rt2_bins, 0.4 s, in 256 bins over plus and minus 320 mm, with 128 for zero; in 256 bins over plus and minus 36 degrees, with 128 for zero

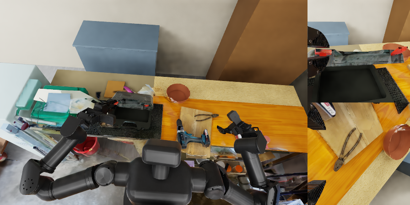R 404 -417 177, 60 21 -77, 61 -74 28, 94. L 432 300 278, 74 -36 -56, -58 7 -81, 16. Camera -128 35 1239, 52 2 -85, 7 -100 2

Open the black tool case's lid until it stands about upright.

0 133 130 125 116 133 136 40 136 127 134 128 136 130 219
